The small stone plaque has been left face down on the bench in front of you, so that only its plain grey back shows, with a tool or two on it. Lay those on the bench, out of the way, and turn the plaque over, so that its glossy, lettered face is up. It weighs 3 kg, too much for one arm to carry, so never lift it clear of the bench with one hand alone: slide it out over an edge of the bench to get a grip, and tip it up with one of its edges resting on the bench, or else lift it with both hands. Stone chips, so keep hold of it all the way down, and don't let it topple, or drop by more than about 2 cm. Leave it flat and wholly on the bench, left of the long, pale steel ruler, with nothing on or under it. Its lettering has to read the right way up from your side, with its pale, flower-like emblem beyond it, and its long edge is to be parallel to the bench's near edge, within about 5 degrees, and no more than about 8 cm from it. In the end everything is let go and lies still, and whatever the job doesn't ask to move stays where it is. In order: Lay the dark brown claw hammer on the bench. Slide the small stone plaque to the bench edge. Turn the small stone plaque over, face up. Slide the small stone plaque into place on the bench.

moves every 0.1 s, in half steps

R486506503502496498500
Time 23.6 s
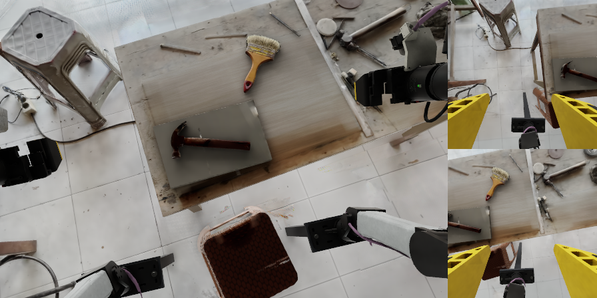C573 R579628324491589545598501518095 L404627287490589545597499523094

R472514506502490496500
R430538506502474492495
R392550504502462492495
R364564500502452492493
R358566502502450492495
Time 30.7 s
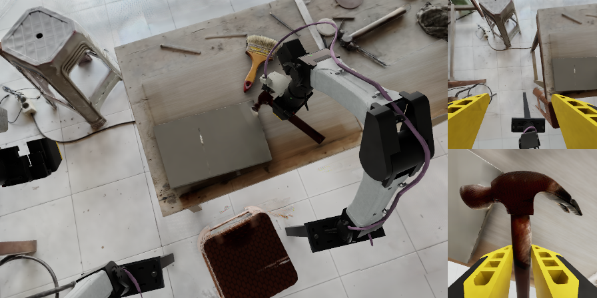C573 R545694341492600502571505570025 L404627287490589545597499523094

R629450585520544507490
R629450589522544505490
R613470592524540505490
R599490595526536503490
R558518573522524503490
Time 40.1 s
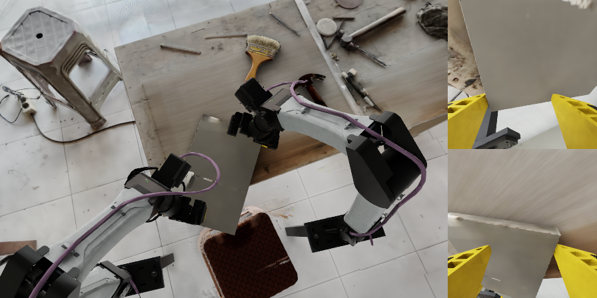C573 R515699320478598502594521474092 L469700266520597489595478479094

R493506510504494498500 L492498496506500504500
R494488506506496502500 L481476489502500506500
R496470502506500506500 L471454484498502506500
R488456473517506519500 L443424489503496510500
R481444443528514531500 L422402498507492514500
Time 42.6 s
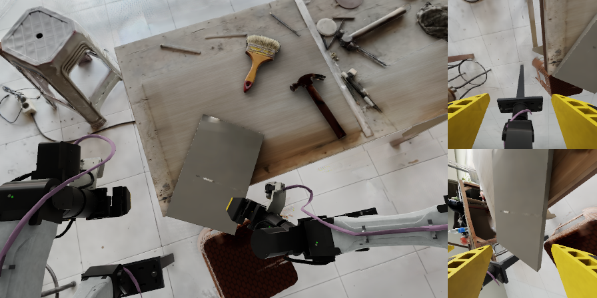C573 R509688268442568545569570483088 L426666268499600506599501512094

hold
hold
hold
R490502497501506510500
R478500495501512522500
R469514488502516530494
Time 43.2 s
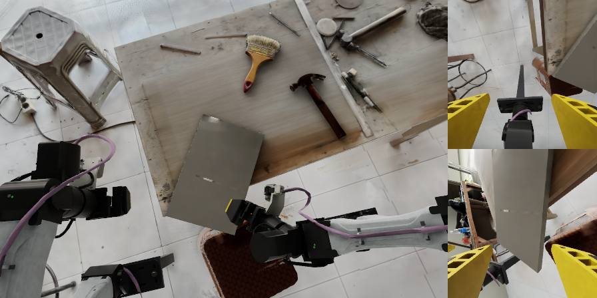C573 R508690267441566547567572483087 L426665268499600506599501512094

R465522484502518536494
R461526484502516536493
R455524486502512536500
R450510501502508536492
R448502509502502534494
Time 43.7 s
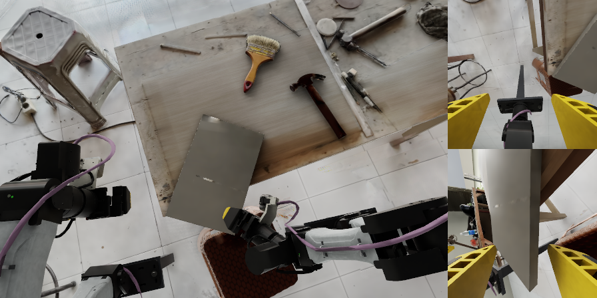C573 R503701264436557552557580482075 L426665268499600506599501512094

R455500517504502528493
R461502522505500524500
R473504522505502514500
R485504519504500508500
R489498511502500504482
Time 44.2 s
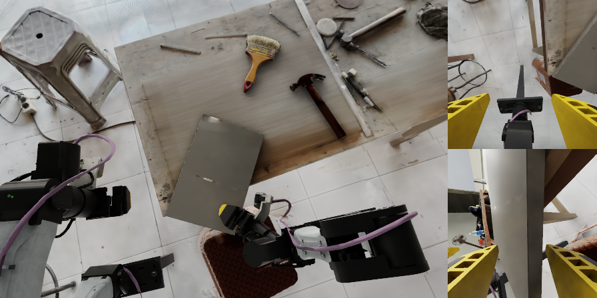C573 R499704267432551554550585483066 L426665268499600506599501513094

R494500508502500502482
R498502506502500500476
R498502506502500498485
R500502506502500498492
R500502506
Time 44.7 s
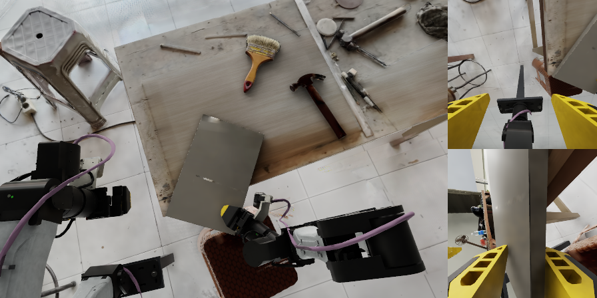C573 R499704267432550554549586483041 L426665268499600506599501513094

R500502506
R500502506
R500502506
R500502506
R500502506
R500502506
R500502506
R500502504
R500502506
R500502506
R506502508504498492491
R515502509505498486491
R517482509505498482479
R519462509507498480479
R508440506507494480471
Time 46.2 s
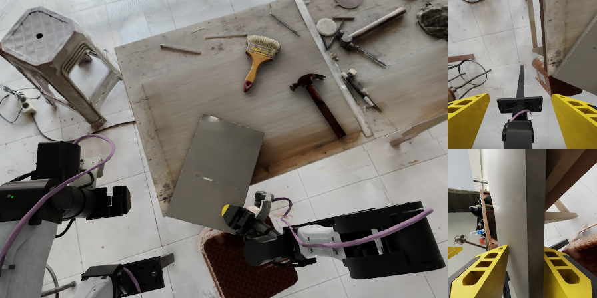C573 R499700267432552552551584482037 L426665268499600506599501513094

R496428502507490482474
R510430501505472480473
R526428501505454478475
R560440503502434472477
R584456501500422466480
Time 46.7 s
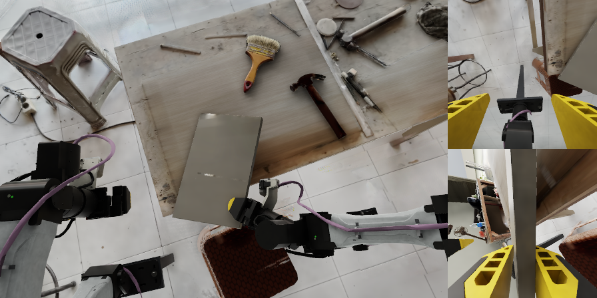C573 R504685271428557540557581487023 L426665268499600506599501513094

R592468501502416464483
R590470499502412466485
R582468503506414470486
R577460508509414473486
R569454516513416477490
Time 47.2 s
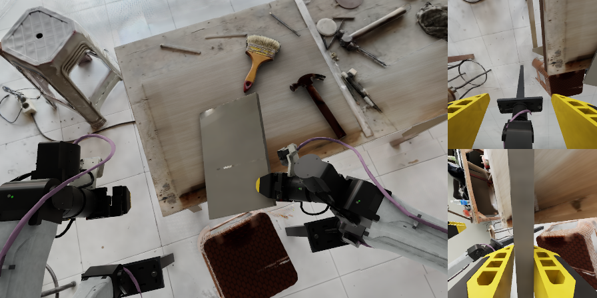C573 R521678282428568515569571508021 L426665268499600506599501513094

R565452524515418479490
R560452531517420481490
R556452537519422481490
R554456541521424481490
R553458545523426481490
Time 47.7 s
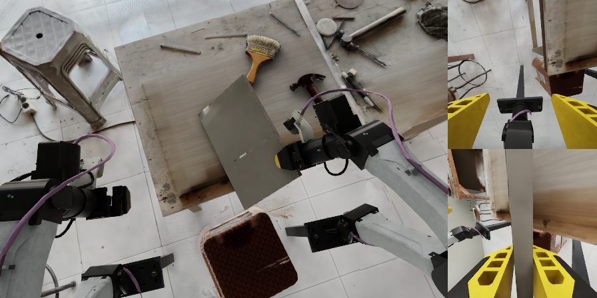C573 R533673296437577494572561534020 L426665268499600506599501513094

R549458551525426483490
R547458555527426482490
R543460562531426484490
R540458568535424486490
R536460574537424488490
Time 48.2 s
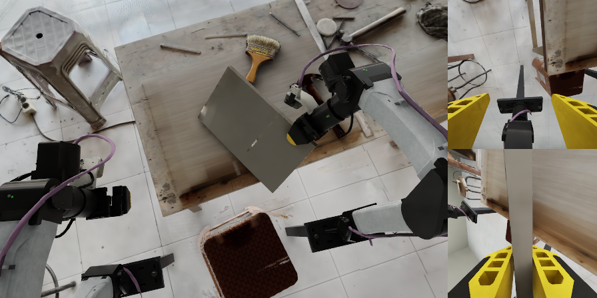C573 R541670311449583478561553558019 L426665268499600506599501513094

R532460580539422490490
R529462583542422492490
R523462587544420494490
R517464591548420497490
R515464597550418499490
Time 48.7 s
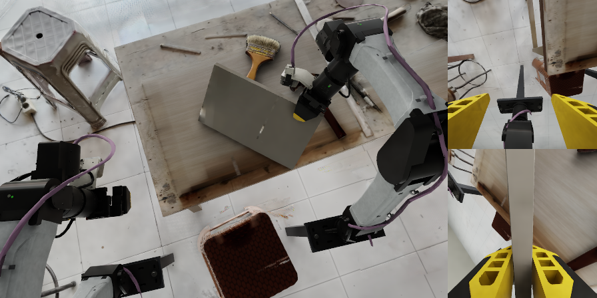C573 R545667325461587470541546579019 L426665268499600506599501513094

R508468606556420501490
R500470616562422503490
R494472601570434502490
R489472587576448504490
R489474551572468502490
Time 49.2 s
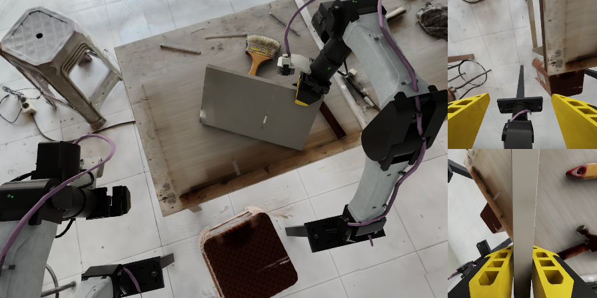C573 R546666334467590471522537590019 L426665268499600506599501513094

R488474531574478502490
R489478519570486498490
R491482515562496497490
R491488513556500495490
R493490510552502493490
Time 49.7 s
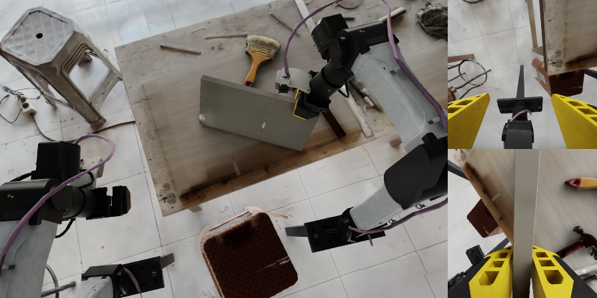C573 R543663325468594490522518596019 L426665268499600506599501513094

R495492510552502491490
R497494512553502489490
R499494512553500489490
R501496514555500487490
R503496512555500485490
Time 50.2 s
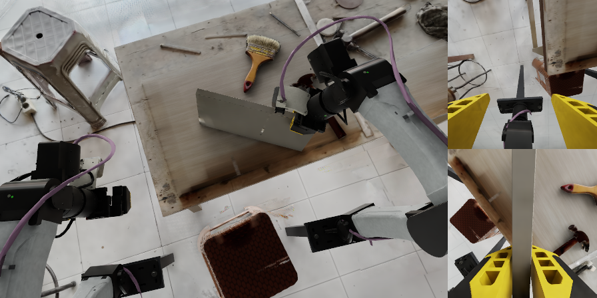C573 R541663317470595508523499597018 L426665268499600506599501513094

R503498510557502485490
R504500508557502483490
R506502508559504483490
R508506508559506481490
R500500500500500500490
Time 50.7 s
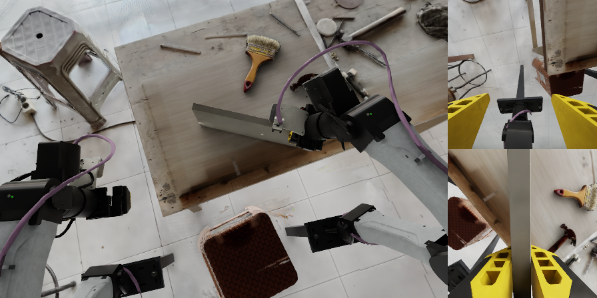C573 R540663311472593526522480595017 L426665268499600506599501513094

R500500500500500500490
R499490518
R498496508
R498496508
R496496506
R497496510510504497490
R499496516520506495490
R499498512530508492490
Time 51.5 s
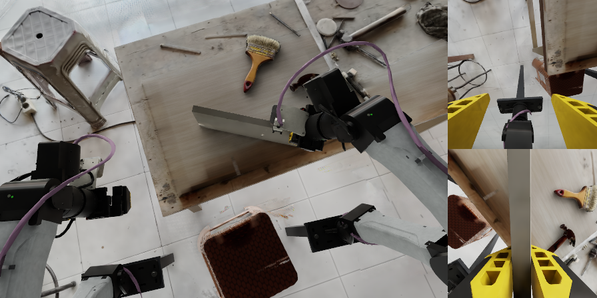C573 R540663311473593525521480596017 L426665268499600506599501513094

R501500512537508490490
R501500518541510488490
R503500524543512486490
R503502518547516487490
R502504508553522489490
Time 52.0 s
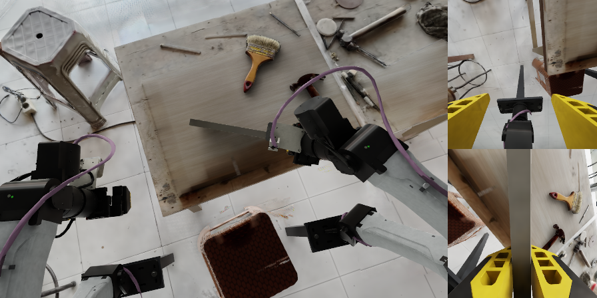C573 R539665307477588541516461591017 L426665268499600506599501513094

R502506500556524491490
R504506496558526495490
R502506494560528499490
R502504492562528503490
R499508488562526507490
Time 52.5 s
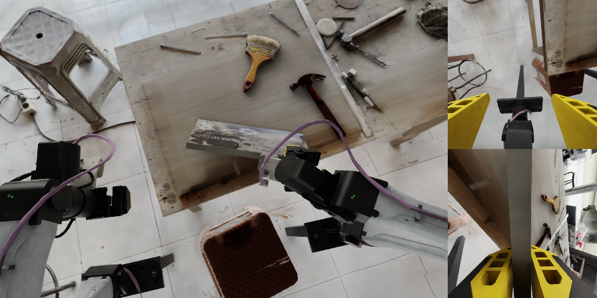C573 R537672299483573567511434575017 L426665268499600506599501513094

R497508486563524513490
R495512484561522517490
R493516482559520519490
R493520482557518521490
R495524480555514525490
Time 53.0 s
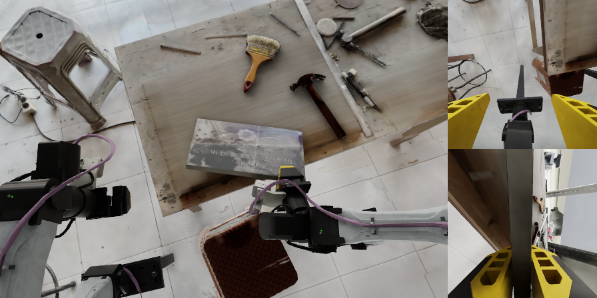C573 R536683292487547587505413548017 L426665268499600506599501513094

R495530482551510521490
R495534482547506519490
R493540484535504516504
R491546484521504515500
R489542489507504514509
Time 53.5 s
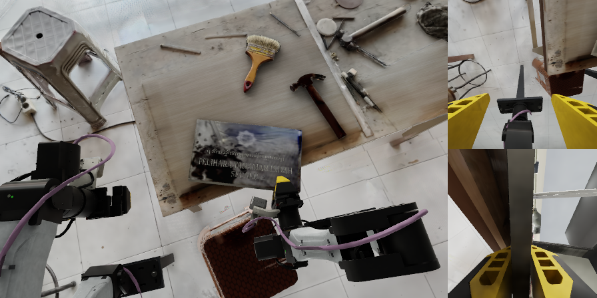C573 R537695288488524596500403524019 L426665268499600506599501513094

R487538489499502516500
R487528491497502516514
R488524493499500512500
R490508497504500508495
R494492500510496505488
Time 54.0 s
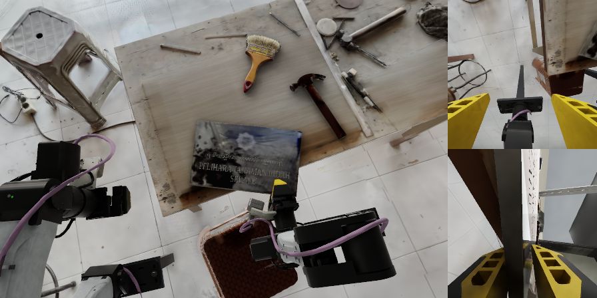C573 R536703287489527596503404527027 L426665268499600506599501513094

R496492500508498504493
R496490500506498506495
R496490498506498506495
R496490498504498506495
R496490498504498506505
R496490498504500506500
R496492498504500506500
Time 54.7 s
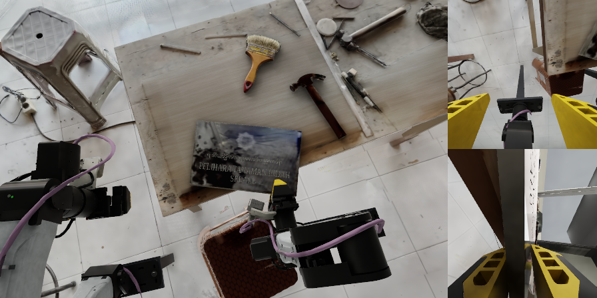C573 R536703288489525596502403526026 L426665268499600506599501513094

R498492498504500506500
R498492498502498506500
R498492500502498506500
R498492500502498506500
R498494504500500502514
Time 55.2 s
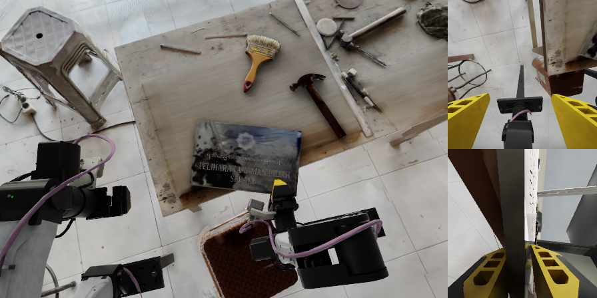C573 R536703288489525596503403525027 L426665268499600506599501513094

R496496508500504498513
R506496504500506496523
R518502497495510490514
R519502477495510486512
R524504459493510476505
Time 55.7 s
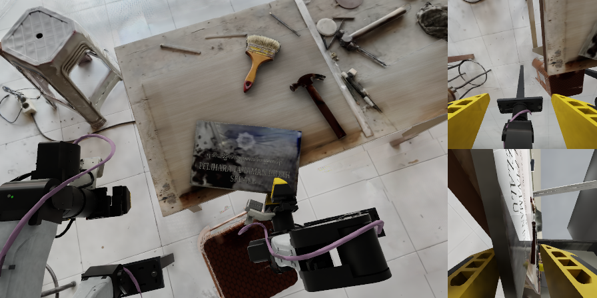C573 R533700285487522597510403523054 L426665268499600506599501513094

R521520443472508467511
R527530444450510461509
R538530468422508458513
R535530484399504458508
R542530494386500460512
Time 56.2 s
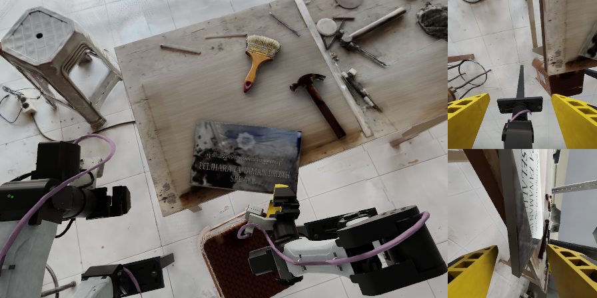C573 R535698280493552585509416553073 L426665268499600506599501513094

R537536490378494463508
R531536484378488469513
R525532481379484477509
R515524485397484486510
R498510494416486497505
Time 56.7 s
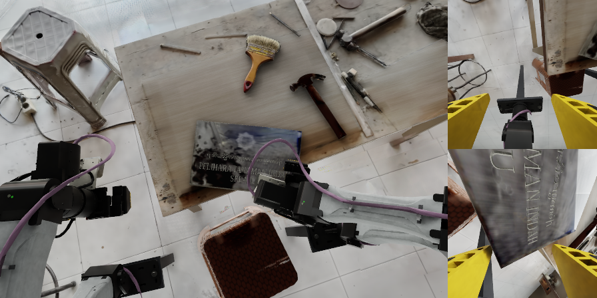C573 R544699287508591540517459589091 L426665268499600506599501513094

R486506495444486503500
R482506495466486506500
R479508491478484505500
R479506491484484507500
R479506489484484507500
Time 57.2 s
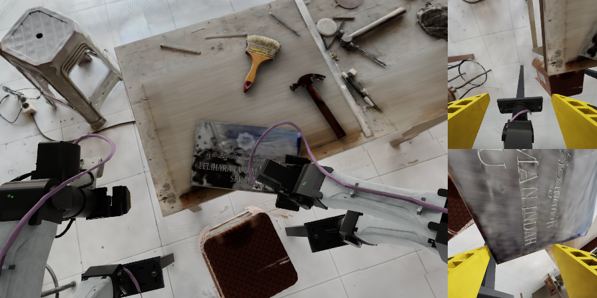C573 R544699287509595529518470594092 L426665268499600506599501513094

R479506489486486507500
R479506489486486507500
R479506489486486507500
R479506491486486507500
R479504491488490507500
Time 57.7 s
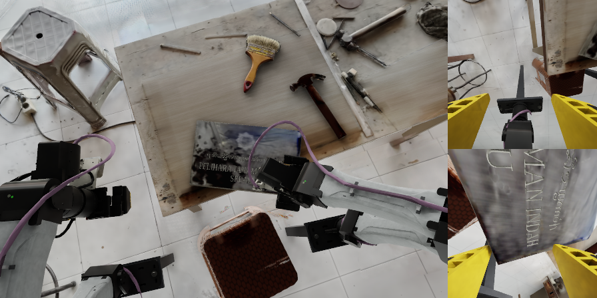C573 R543699287507596525515474595092 L426665268499600506599501513094

R484502493492492504500
R490502495496496504500
R496502496
hold
hold
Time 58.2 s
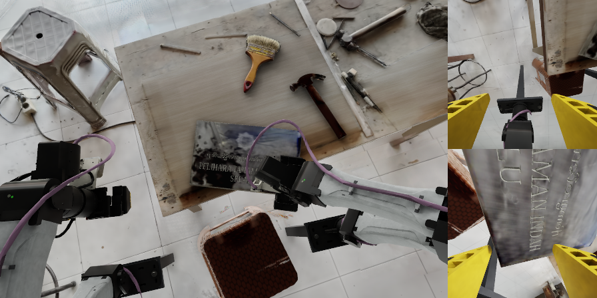C573 R541699286504597523513477596092 L426665268499600506599501513094

hold
R504500500
R504500500
R504500500
R504500500
R504500500
R504500500
R504500500
R504500500
R504500500
R504500500
hold
R510504503500498496500
R517506509
R515504517504498496500
R510498528508500496500
R500492534514498497500
R494488542520498499500
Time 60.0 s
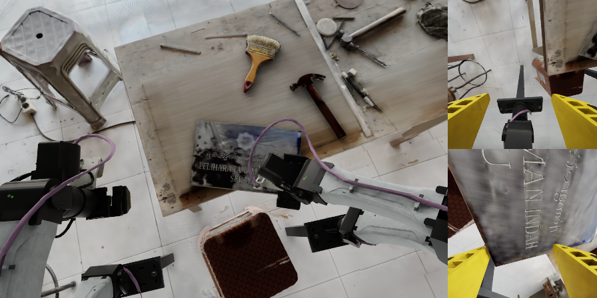C573 R544700288506597524514476596092 L426665268499600506599501513094

R493482558524492499500
R490478575530490500500
R491476593530482502500
R490474603528478504500
R490472615528474506500
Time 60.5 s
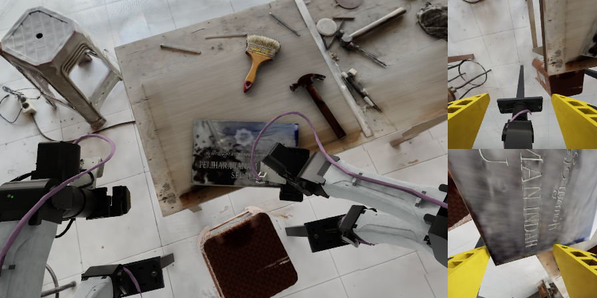C573 R546700294505596526508474596092 L426665268499600506599501513094

R487470619528472506500
R483470621528470506500
R479468623528470506500
R475466628528470506500
R473462632531470508500
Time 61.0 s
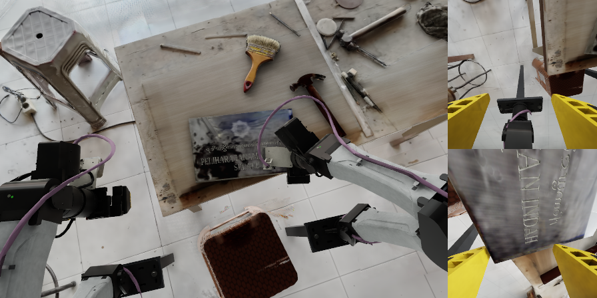C573 R549700306501597526496474596092 L426665268499600506599501513094

R471462636531472508500
R470460638533472510500
R468460638533472510500
R464458640533472512500
R461458636535476512500
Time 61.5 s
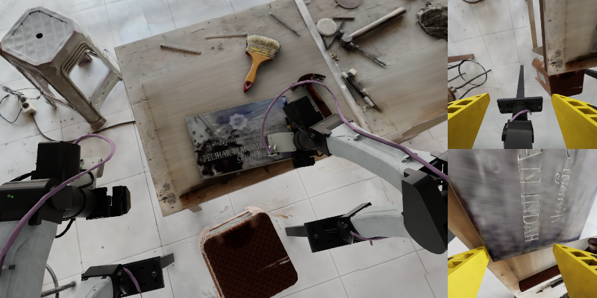C573 R551700318499597524483476596092 L426665268499600506599501513094

R459458630535480514500
R458458616535484514500
R460458606533488516500
R461460590531492516500
R464462580529496516500
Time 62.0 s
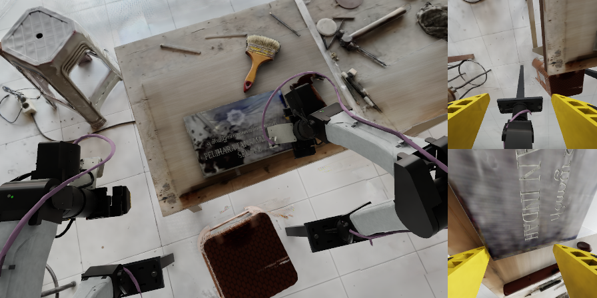C573 R551700324498597524478476594092 L426665268499600506599501513094

R473478548517496511500
R483492519502496508500
R492500498494496502500
R501510478484496499500
R506482466482492497500
R509456453482490497500
R532406466486488501500
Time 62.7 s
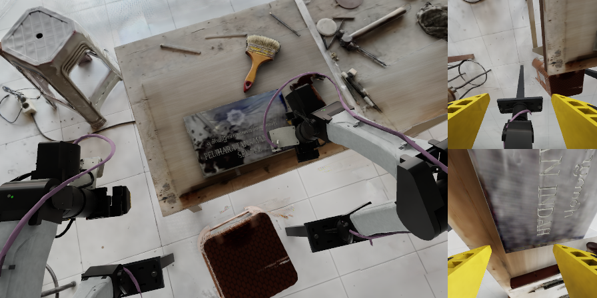C573 R553698319501598518476483596092 L426665268499600506599501513094

R553364481492486504500
R568358506496490506500
R573376514498490506500
R553420511496492504500
R533448508498494504500
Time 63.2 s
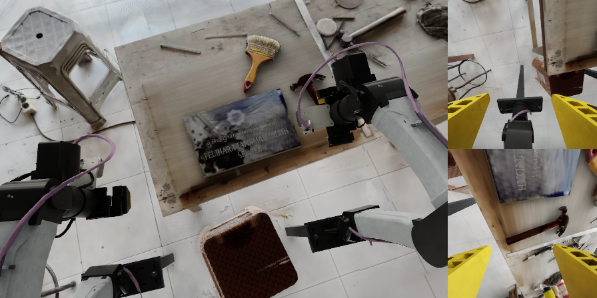C573 R567673325499597522479478595092 L426665268499600506599501513094

R510472501498492504500
R496482500498492506500
R492486500500492506500
R492486504500494506500
R490486507502494506500
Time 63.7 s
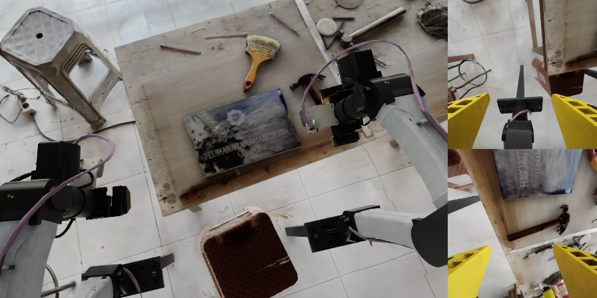C573 R568672324499598521478480595092 L426665268499600506599501513094

R490486507502494506500
R492490506502494506500
R496494502
hold
hold
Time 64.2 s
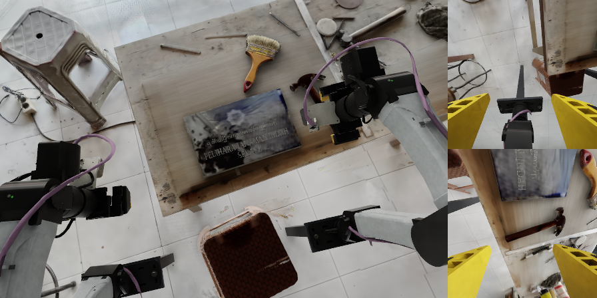C573 R567671325496598521476478595092 L426665268499600506599501513094

hold
hold
hold
hold
hold
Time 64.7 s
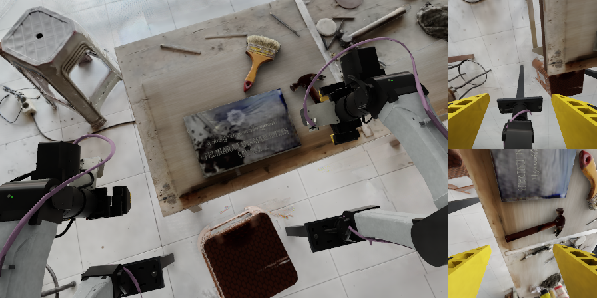C573 R567670325495598521475478595092 L426665268499600506599501513094

hold
hold
hold
hold
hold
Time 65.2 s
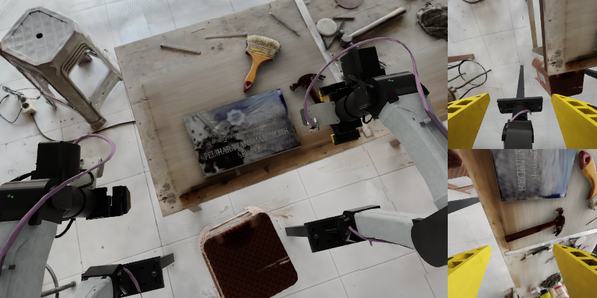C573 R567670325495598521475478594092 L426665268499600506599501513094

hold
hold
hold
hold
hold
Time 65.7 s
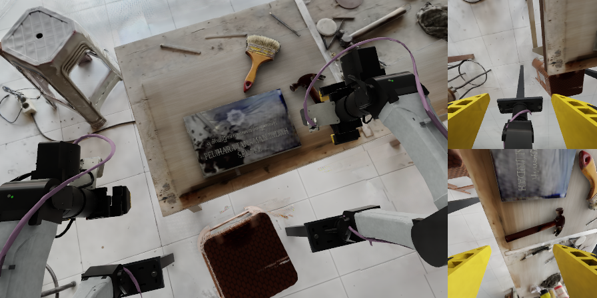C573 R567670325495598521475478594092 L426665268499600506599501513094

done
